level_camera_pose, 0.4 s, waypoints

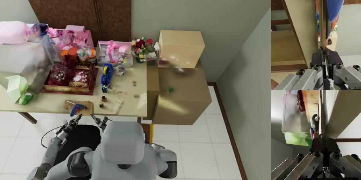R -352 1277 603, -76 0 65, 0 100 0, 3. L -437 1277 604, 56 0 83, 0 -100 0, 3. Camera 1284, 2 83 56, 100 -2 0
R412819401424500565500600500003 L391819401556500583500400500003

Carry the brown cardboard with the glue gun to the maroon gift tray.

R412821402424500565500600500000 L391820402556500583500400500000
